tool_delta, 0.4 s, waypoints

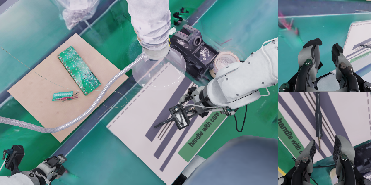R 163 823 208, -34 94 1, -43 -16 89, 34. L -249 832 27, 26 88 40, 51 -48 72, 18. Camera 945, 0 95 30, 100 0 0

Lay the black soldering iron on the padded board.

done
